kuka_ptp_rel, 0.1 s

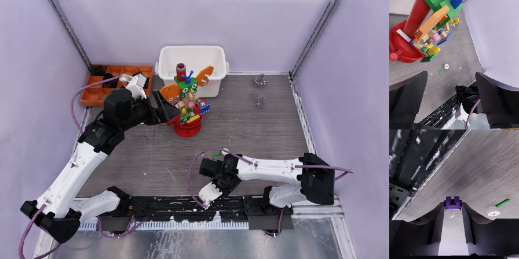R joints 69 78 46 -59 1 -61, 91 -141 57, 1 -1 -100, 75 66 0, 31. L joints -30 60 70 -31 12 -38, 256 91 343, 69 -64 -35, -33 -69 64, 86. Camera -171 7 968, 49 -1 -87, -1 -100 0

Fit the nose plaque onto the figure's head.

R: GRIP(16.2)
L: GRIP(86.0)
